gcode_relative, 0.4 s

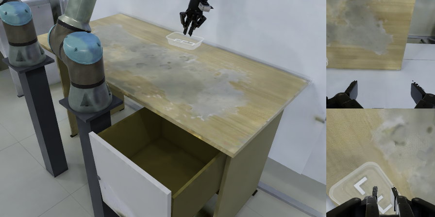R 613 -176 83, -15 19 -97, -87 43 22, 25. L 372 297 423, 49 2 -87, -3 100 0, 88. Camera -457 -972 578, 61 53 -58, 67 -74 3

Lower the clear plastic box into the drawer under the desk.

T1 G91 G1 X12.5 Y-28.4 Z-3.1 A4.0 B8.5 C-25.4 S24.1
